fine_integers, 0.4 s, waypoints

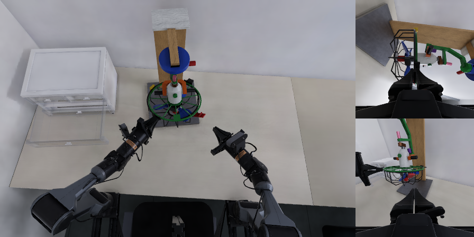R 297 -161 233, 75 62 -21, 61 -78 -13, 0. L 319 97 247, 83 -52 -19, 25 3 97, 5. Camera -6 -3 1088, 37 0 -93, 6 -100 2
29698,-16081,23272,-20366,-5766,-15654,0,31890,9650,24662,15081,9965,6100,486

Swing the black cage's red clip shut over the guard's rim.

29695,-16077,23288,-20371,-5769,-15655,0,31035,8916,24855,15108,9969,6082,0
